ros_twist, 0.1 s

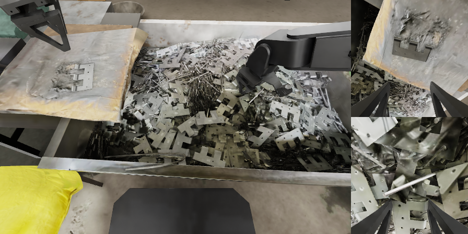R 579 -226 90, 9 -6 -99, -54 84 -10, 51. L 534 265 304, 4 -8 -100, 91 42 0, 60. Base. Camera 219 23 503, 51 0 -86, 0 -100 0

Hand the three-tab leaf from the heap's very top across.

right_twist: {linear: {x: 0.007, y: 0.006, z: 0.006}, angular: {x: 0.01, y: -0.04, z: -0.03}}
right_gripper: {position: 0.045}
left_twist: {linear: {x: 0.000, y: 0.000, z: 0.000}, angular: {x: 0.00, y: 0.00, z: 0.00}}
left_gripper: {position: 0.061}
cmd_vel: {linear: {x: 0.000, y: 0.000}, angular: {z: 0.00}}
